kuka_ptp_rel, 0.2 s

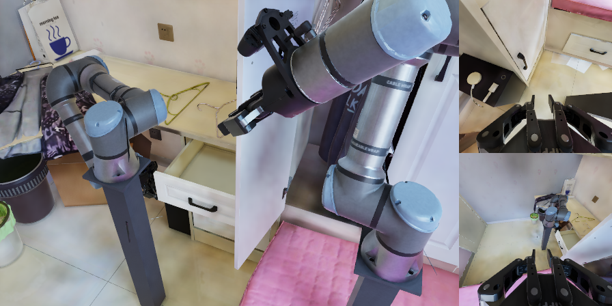R joints 83 -66 -93 -113 45 93, -242 -83 628, 12 70 -71, 99 -17 0, 30. L joints -23 -184 -126 19 71 138, 276 514 -303, 17 -44 -88, -93 -37 0, 35. Camera -686 -273 974, 70 30 -65, 40 -92 0

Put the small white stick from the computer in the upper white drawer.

R: GRIP(30.1)
L: PTP_REL {A1 -9.07, A2 -0.39, A3 8.40, A4 0.15, A5 0.57, A6 -2.04}
L: GRIP(34.4)
